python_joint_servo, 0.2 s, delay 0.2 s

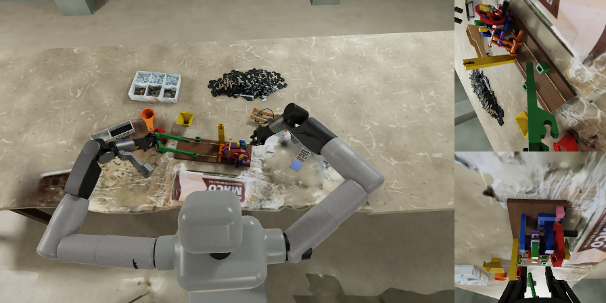R joints 124 51 -126 -87 -117 -25 -61, 473 -155 150, 11 57 -82, -99 17 -1, 25. L joints -73 82 65 -101 2 -34 -46, 479 258 175, 53 -56 -63, -33 55 -77, 12. Camera -122 -22 1145, 48 -1 -88, -5 -100 -1
right.servo_j([2.159, 0.897, -2.204, -1.514, -2.036, -0.441, -1.058])
right.gripper.move(0.025)
left.servo_j([-1.269, 1.428, 1.138, -1.770, 0.040, -0.598, -0.806])
left.gripper.move(0.012)

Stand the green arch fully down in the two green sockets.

left.servo_j([-1.438, 1.005, 1.037, -1.653, 0.096, -0.744, -1.295])
left.gripper.move(0.000)
